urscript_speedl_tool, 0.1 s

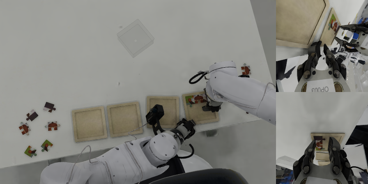R 240 1373 315, 0 100 1, 14 1 -99, 42. L 177 1375 235, 52 70 48, 51 -71 48, 6. Camera 1392, 0 97 24, 100 0 0

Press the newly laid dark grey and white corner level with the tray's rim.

speedl(in_tool([0.000, -0.012, -0.019, 0.00, 0.00, 0.00]), a=5) # right
rq_move(160) # right
speedl(in_tool([0.000, 0.000, 0.000, 0.00, 0.00, 0.00]), a=5) # left
rq_move(238) # left
